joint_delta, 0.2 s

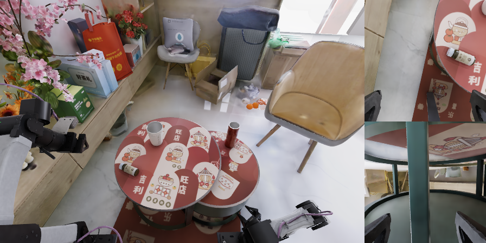R joints -73 192 85 -20 -64 49, 195 -434 -286, 79 51 -35, -55 84 -3, 67. L joints 12 75 90 -80 6 12, 274 349 291, 42 -2 -91, -3 -100 1, 90. Camera -98 -53 813, 69 -2 -72, -2 -100 1

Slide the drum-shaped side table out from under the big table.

R547511504585471583499
